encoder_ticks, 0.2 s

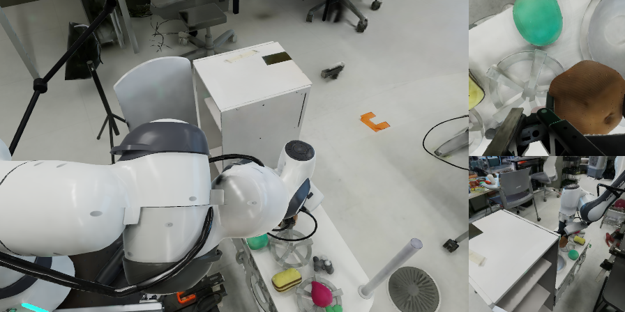R joints -30 74 35 -91 -64 146 60, 625 60 108, 3 5 -100, 34 94 6, 65. Camera 312 -354 1029, 21 58 -78, 94 -34 0
1709,2892,2441,1016,1322,3706,2726,65

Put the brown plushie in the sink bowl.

1760,2897,2439,999,1316,3748,2831,25
